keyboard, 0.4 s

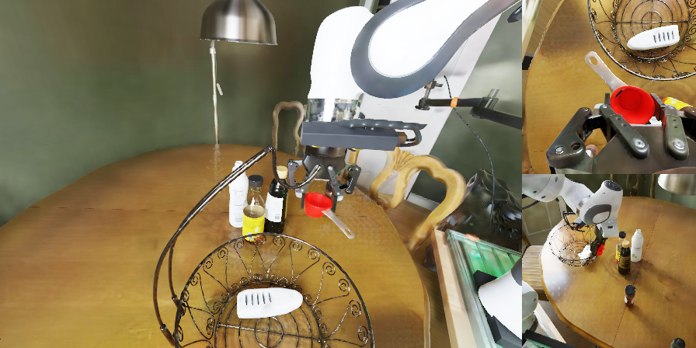R 138 275 358, 1 98 -21, -99 4 11, 59. Camera 461, 3 50 87, 100 -6 0

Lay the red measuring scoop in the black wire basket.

> d6 f2 s52 k3 e15 j1 x40
